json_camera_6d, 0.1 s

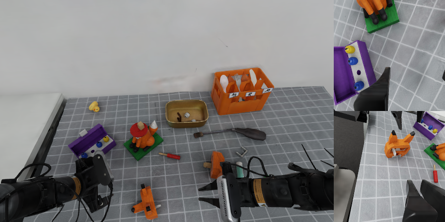R 95 216 483, -75 32 58, -3 -89 45, 14. L -191 211 567, 24 24 94, 44 83 -33, 87. Camera 616, -3 -66 -75
{"right": {"position": [0.095, 0.216, 0.483], "rotation": [-0.661, -0.319, -0.680, -0.029, -0.893, 0.448], "gripper": 0.014}, "left": {"position": [-0.191, 0.211, 0.567], "rotation": [0.864, -0.494, -0.095, 0.440, 0.834, -0.331], "gripper": 0.087}}

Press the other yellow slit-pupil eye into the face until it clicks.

{"right": {"position": [0.095, 0.216, 0.483], "rotation": [-0.661, -0.320, -0.679, -0.028, -0.893, 0.449], "gripper": 0.014}, "left": {"position": [-0.204, 0.183, 0.587], "rotation": [0.854, -0.520, 0.004, 0.503, 0.824, -0.261], "gripper": 0.072}}
